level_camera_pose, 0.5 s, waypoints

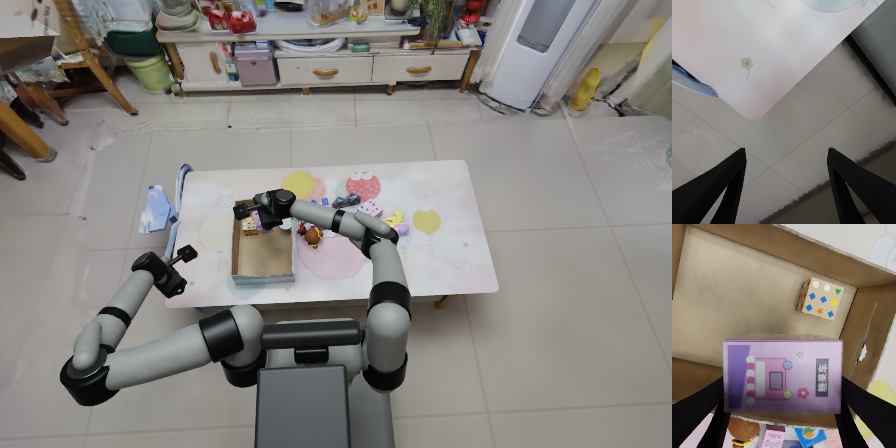R -243 1120 593, -30 95 2, -35 -12 93, 68. L -493 1099 359, -1 100 0, 74 1 -67, 59. Camera 1296, -1 89 46, 100 1 0
R439780398470595502465488593068 L377775340499600500574501433059

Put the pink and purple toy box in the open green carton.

R421802391463593498492499600064 L377775340499600501574501432060
